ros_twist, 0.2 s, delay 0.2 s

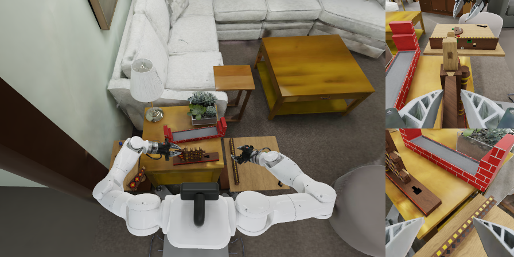R 420 -265 153, 49 54 -68, 74 -67 0, 69. L 427 108 174, 10 -86 -50, -99 -11 -1, 22. Camera -98 8 1389, 50 1 -87, 0 -100 -1

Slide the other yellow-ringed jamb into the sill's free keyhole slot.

right_twist: {linear: {x: 0.000, y: 0.000, z: 0.000}, angular: {x: 0.00, y: 0.00, z: 0.00}}
right_gripper: {position: 0.069}
left_twist: {linear: {x: 0.007, y: 0.101, z: 0.007}, angular: {x: 0.18, y: 0.05, z: 0.15}}
left_gripper: {position: 0.058}
